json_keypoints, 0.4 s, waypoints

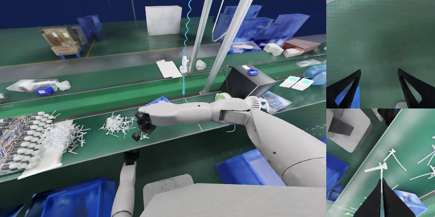R 459 90 81, 0 1 -100, 75 66 1, 3. L 461 294 -320, 64 8 -76, -7 -98 -17, 89. Base. Head -12 53. Camera 169 47 710, 59 -12 -80, -20 -98 0
{"right": {"points": [459.2, 89.3, 200.5, 450.7, 82.7, 80.5, 467.9, 97.9, 80.6]}, "left": {"points": [384.3, 284.0, -228.3, 457.4, 240.6, -329.0, 465.0, 347.8, -310.7]}, "base": [0.0, 0.0, 0.000], "head": [-0.206, 0.923]}

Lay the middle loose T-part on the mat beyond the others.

{"right": {"points": [530.2, -53.3, 191.6, 522.5, -59.5, 71.6, 537.4, -46.2, 71.6]}, "left": {"points": [384.4, 284.0, -228.2, 457.6, 240.6, -328.9, 465.2, 347.7, -310.6]}, "head": [-0.206, 0.924]}
